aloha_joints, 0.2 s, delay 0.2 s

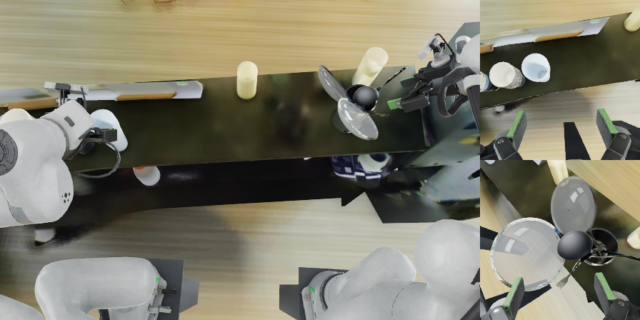R joints 50 -9 -73 -116 29 106 -86, 519 -408 354, 16 58 -80, 84 -51 -20, 90. L joints 5 -64 6 -162 1 127 11, 348 361 396, 49 0 -87, 0 -100 -1, 91. Camera 14 -11 1188, 33 1 -94, 5 -100 1
[0.088, -1.111, 0.102, -2.820, 0.023, 2.223, 0.191, 1.00, 0.869, -0.163, -1.279, -2.023, 0.499, 1.844, -1.495, 0.99]

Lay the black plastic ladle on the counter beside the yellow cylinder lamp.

[0.088, -1.111, 0.102, -2.820, 0.023, 2.223, 0.191, 1.00, 0.635, 0.347, -1.191, -1.777, 0.822, 1.564, -1.849, 0.99]
